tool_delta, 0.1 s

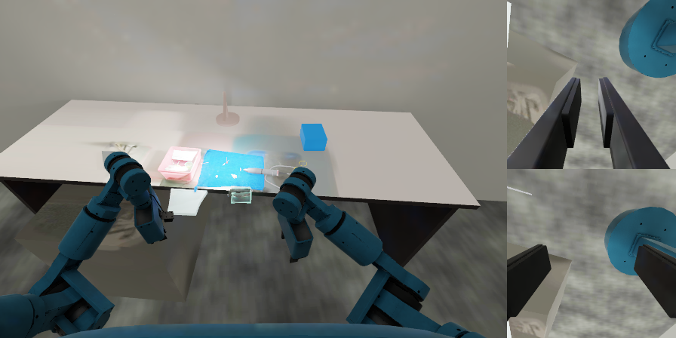R 106 677 371, 0 100 1, 22 1 -97, 72. L -287 657 405, 5 100 2, 36 0 -93, 15. Base. Camera 770, 0 69 73, 100 1 0

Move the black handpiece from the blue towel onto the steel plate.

R500500500 L500500500500500500499 B509498500
